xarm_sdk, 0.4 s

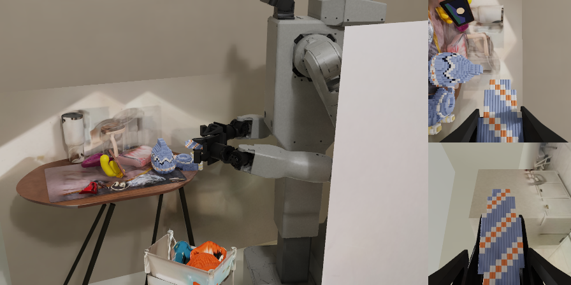R 391 57 200, 74 67 0, -1 0 -100, 55. L 431 77 196, 70 -72 0, 1 0 100, 40. Camera 563 1790 832, -11 -93 -34, -99 12 0
right.set_servo_cartesian([391.2, 56.6, 200.3, -90.2, 0.3, -47.7])
right.set_gripper_position(520)
left.set_servo_cartesian([431.1, 76.6, 195.9, 90.1, 0.5, 44.2])
left.set_gripper_position(374)

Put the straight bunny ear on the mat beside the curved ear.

right.set_servo_cartesian([391.8, 57.0, 199.5, -90.4, 0.3, -47.7])
right.set_gripper_position(343)
left.set_servo_cartesian([431.7, 77.1, 196.0, 90.0, 0.5, 44.4])
left.set_gripper_position(325)
